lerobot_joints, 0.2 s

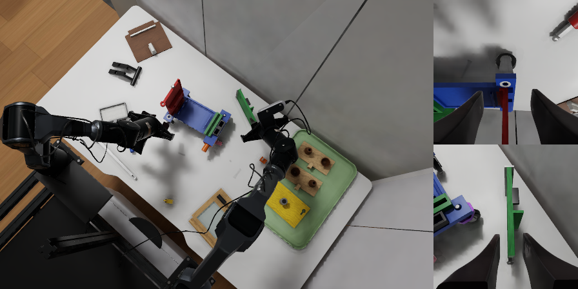R joints 3 137 -109 49 52 -88, 539 -132 111, 30 64 -71, 91 -42 0, 26. L joints -45 104 -55 43 36 93, 322 114 110, 49 8 -87, -17 99 -1, 52. Camera 204 -239 1191, 16 14 -98, 64 -77 0
{"right_j1.pos": 2.9, "right_j2.pos": 136.6, "right_j3.pos": -108.6, "right_j4.pos": 49.2, "right_j5.pos": 52.0, "right_j6.pos": -88.2, "right_grip.pos": 26, "left_j1.pos": -44.6, "left_j2.pos": 104.1, "left_j3.pos": -55.4, "left_j4.pos": 42.8, "left_j5.pos": 36.0, "left_j6.pos": 92.6, "left_grip.pos": 52}

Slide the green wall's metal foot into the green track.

{"right_j1.pos": 2.9, "right_j2.pos": 136.6, "right_j3.pos": -108.6, "right_j4.pos": 49.2, "right_j5.pos": 52.0, "right_j6.pos": -88.2, "right_grip.pos": 26, "left_j1.pos": -43.8, "left_j2.pos": 106.3, "left_j3.pos": -56.2, "left_j4.pos": 44.7, "left_j5.pos": 35.2, "left_j6.pos": 92.0, "left_grip.pos": 52}
